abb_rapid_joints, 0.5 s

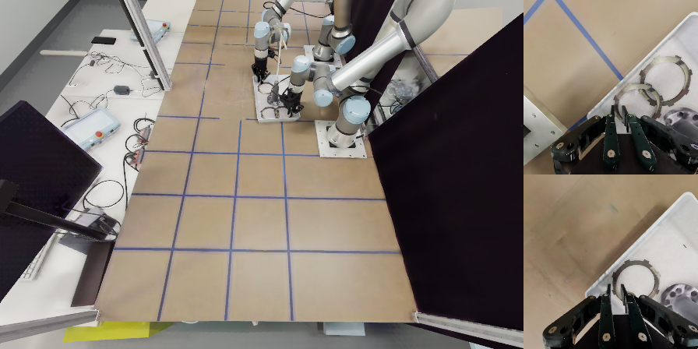R joints 112 -69 115 -136 -90 -209, 442 -54 33, -1 0 -100, -78 63 0, 23. L joints -95 -81 -150 -38 91 -56, 267 216 35, 0 0 -100, 78 -63 0, 18. Camera 454 1085 914, -2 -47 -88, -100 -1 3
T_ROB_R: MoveAbsJ [111.9,-68.7,114.6,-135.8,-90.4,-208.7], vmax, fine, tool0;
T_ROB_R: g_MoveTo 22.5;
T_ROB_L: MoveAbsJ [-94.8,-80.7,-150.5,-38.2,90.5,-56.0], vmax, fine, tool0;
T_ROB_L: g_MoveTo 17.9;

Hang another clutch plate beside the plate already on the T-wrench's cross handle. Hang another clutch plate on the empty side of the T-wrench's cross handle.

T_ROB_R: MoveAbsJ [111.9,-67.9,115.6,-137.9,-90.6,-209.1], vmax, fine, tool0;
T_ROB_R: g_MoveTo 22.6;
T_ROB_L: MoveAbsJ [-94.8,-82.7,-151.7,-34.8,90.5,-56.1], vmax, fine, tool0;
T_ROB_L: g_MoveTo 17.8;
